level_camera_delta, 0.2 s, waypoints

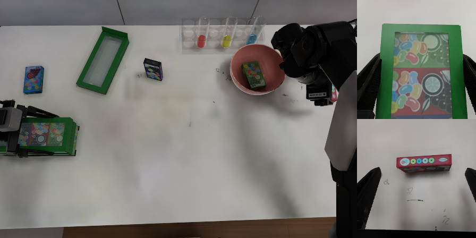R 387 539 271, 76 64 12, -6 25 -97, 98. L -315 558 139, 79 61 1, 0 0 -100, 86. Camera 622, 0 95 31, 100 0 0

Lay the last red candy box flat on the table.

R503506503500500500501 L498504499499501500494
